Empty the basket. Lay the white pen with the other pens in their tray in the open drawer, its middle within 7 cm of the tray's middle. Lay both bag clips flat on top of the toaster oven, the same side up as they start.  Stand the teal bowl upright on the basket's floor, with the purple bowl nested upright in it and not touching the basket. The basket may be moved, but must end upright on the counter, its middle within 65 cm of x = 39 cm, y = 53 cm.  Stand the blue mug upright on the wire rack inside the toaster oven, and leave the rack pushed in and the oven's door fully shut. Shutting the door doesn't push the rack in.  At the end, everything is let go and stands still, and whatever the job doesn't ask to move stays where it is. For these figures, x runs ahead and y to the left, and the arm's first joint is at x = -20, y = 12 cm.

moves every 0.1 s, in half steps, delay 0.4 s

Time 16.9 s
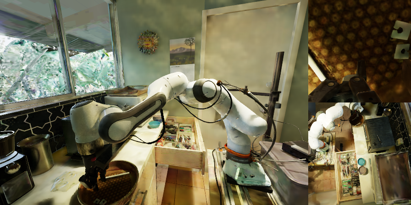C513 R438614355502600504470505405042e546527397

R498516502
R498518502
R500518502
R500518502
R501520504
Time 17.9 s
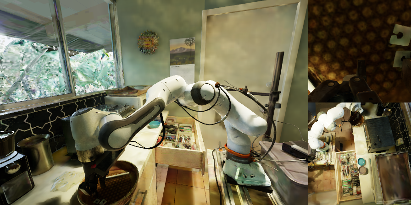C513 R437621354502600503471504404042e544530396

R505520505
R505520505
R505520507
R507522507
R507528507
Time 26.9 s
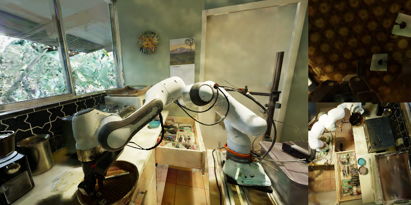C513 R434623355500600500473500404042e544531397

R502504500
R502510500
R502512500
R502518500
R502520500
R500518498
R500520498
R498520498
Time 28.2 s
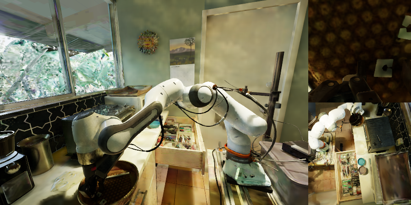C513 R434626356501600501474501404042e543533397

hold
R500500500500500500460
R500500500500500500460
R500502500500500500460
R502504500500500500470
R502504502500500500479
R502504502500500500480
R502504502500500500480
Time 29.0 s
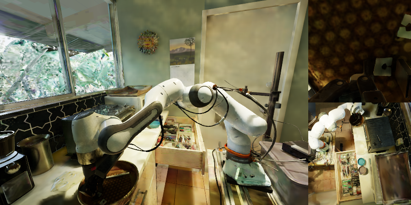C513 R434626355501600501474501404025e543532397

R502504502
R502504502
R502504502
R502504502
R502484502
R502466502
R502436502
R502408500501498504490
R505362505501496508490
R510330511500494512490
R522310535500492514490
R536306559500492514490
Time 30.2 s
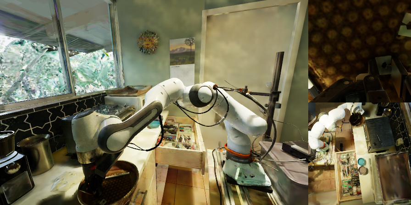C513 R434624356501600501474501404020e544531397

R550314585500492512490
R560324598500492512490
R565334603500492512490
R567342601500492512490
R554364601500490510490
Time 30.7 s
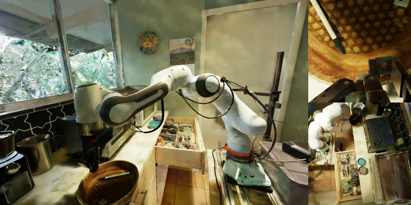C513 R432595362491600503477501403020e551519399

R541384605500490510490
R514418617499492504490
R494444629498492502490
R469470638496492499490
R448484644494492499490
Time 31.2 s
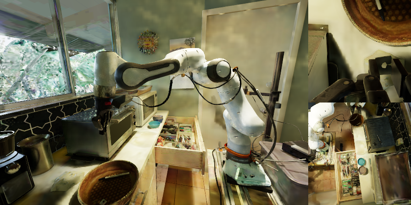C513 R437565384481598505481501402020e566504407

R436490632492492499490
R430492618492492499490
R432492596492494499490
R438490579492494501490
R446492555492494501490
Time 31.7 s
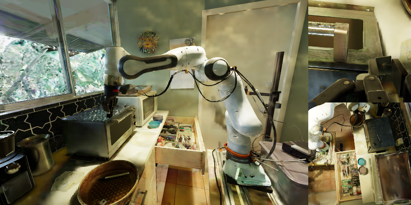C513 R435557412479598507485503401020e568503413

R456494541492496501490
R467500523492496501490
R476506512492498503490
R482510503494498503490
R488512498494498503490
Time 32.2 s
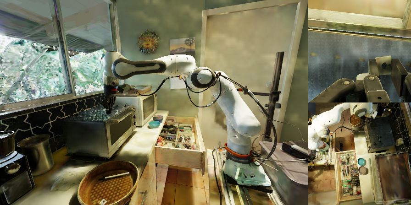C513 R426559432480598506487503401020e558512419

R489502496495498505490
R489496496495498505490
R489492496495498507490
R489490496495500507490
R489490496495500507490
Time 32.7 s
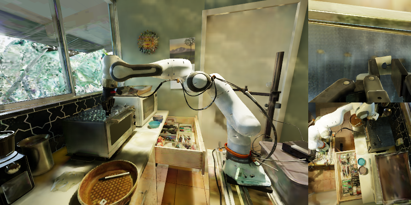C513 R424562435482598505488502401020e554517421

R489490496495500507490
R493492495495500505490
R497494492
R499496494
R501496494
R501498496
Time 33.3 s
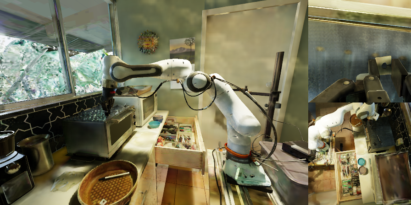C513 R422563435480598504488502401020e554517421

hold
hold
hold
R502500502500500500514
R502498502500500500512
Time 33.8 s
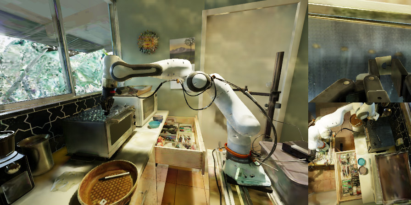C513 R422562434479598502488500401020e554517421

R502498502500500500512
R502498500500500500505
hold
hold
hold
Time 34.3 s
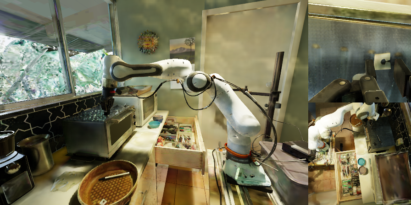C513 R422562434479598502488500401029e554517421

hold
hold
R504484499500500500510
R508468499500500500510
R514464486500508500509
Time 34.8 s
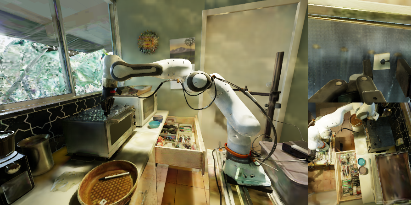C513 R422562434479598502488500401031e554516421

R520466475500514498500
R533478440499534496500
R546492410499550494500
R563500375501572494500
R575500357505586495500
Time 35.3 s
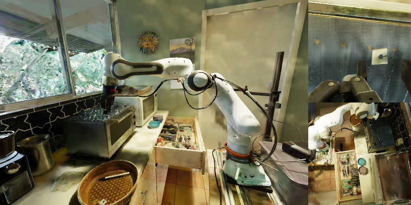C513 R422558434477597502488499401041e555515420

R580500354510596496500
R582500355510600496500
R575512373510598496500
R567524388510594496500
R549548401505592495500
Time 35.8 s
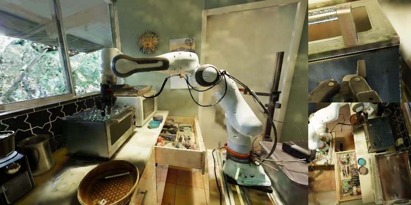C513 R429556412481598505455496411041e561509413

R535566403499590494500
R519594404495592495500
R506616398491594495500
R499634391487596494500
R492642384483596497500
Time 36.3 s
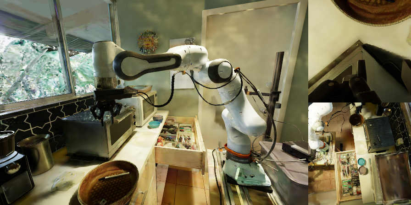C513 R442560384489599513414497449041e565505403

R484640387484594499500
R483634391484590501500
R484624413488572500500
R485616433492554501500
R488602459496534501500
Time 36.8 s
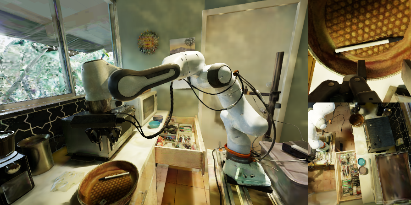C513 R445582363499600508400498504041e560510397

R488590478498520502500
R490568487500512502500
R491550491500508502500
R493528491502506502500
R493514491502506502500
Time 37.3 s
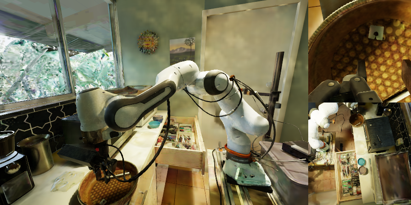C513 R445605350501600500408501539041e555516393

R490506489
R490506489
R491506491
R491506491
R491504491
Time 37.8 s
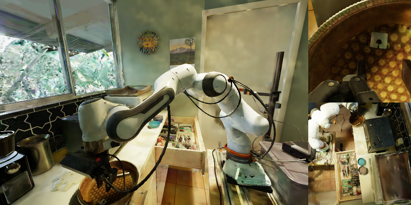C513 R445612350501600500409501541041e553518393

R491504491
R491502493
R491500497
R494500499
R496500501
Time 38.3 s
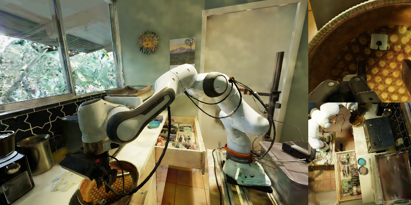C513 R445613349500600501410500543041e553518392

hold
hold
R504498501
R504498501
R504498501
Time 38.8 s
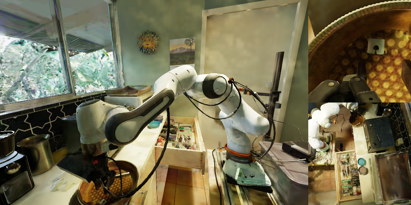C513 R443613348499600501410499543041e553519391

R504498501
R504498501
R504498501
R504498501
R504498501
R504498501
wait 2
R502504502498506498500
R502510502498512498500
R503514504500516500500
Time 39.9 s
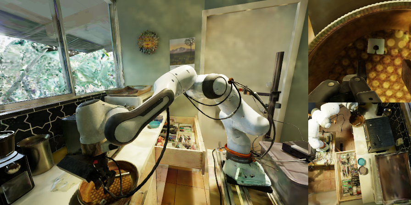C513 R443613348500600501410499543042e553519391

R501520506500514500500
R501526504500512500500
R501528504500508500500
R501530504500506502500
R499530504
R496528503
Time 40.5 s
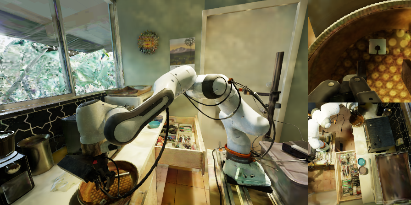C513 R444614348501600500412501548042e552520391

R500500500500500500500
R500500500
hold
hold
hold
